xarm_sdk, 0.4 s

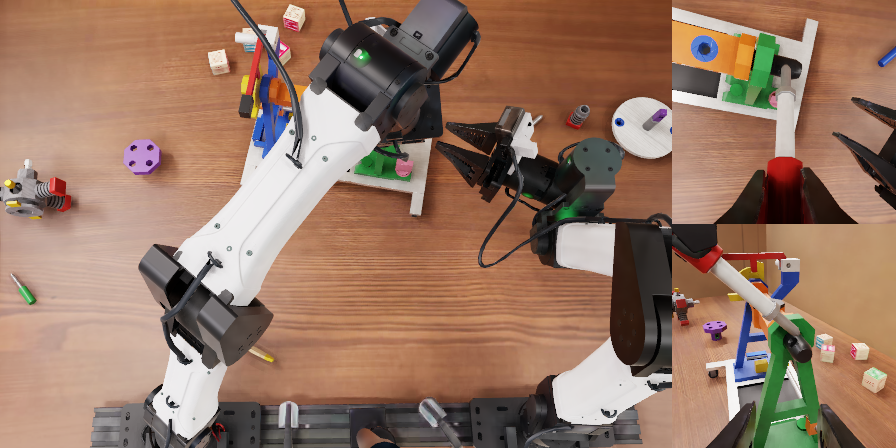R 380 -120 176, 48 88 -1, 88 -48 1, 31. L 362 -42 255, 33 -18 -93, 0 -98 19, 17. Camera 37 35 886, 30 0 -95, -1 -100 -1
right.set_servo_cartesian([379.6, -120.0, 176.2, 144.4, -89.0, 96.9])
right.set_gripper_position(274)
left.set_servo_cartesian([361.9, -42.3, 254.8, 168.6, -19.1, 3.6])
left.set_gripper_position(148)

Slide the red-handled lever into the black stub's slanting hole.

right.set_servo_cartesian([379.6, -120.0, 176.4, 143.7, -89.0, 97.7])
right.set_gripper_position(270)
left.set_servo_cartesian([362.5, -43.4, 249.6, 168.4, -18.2, 3.4])
left.set_gripper_position(23)
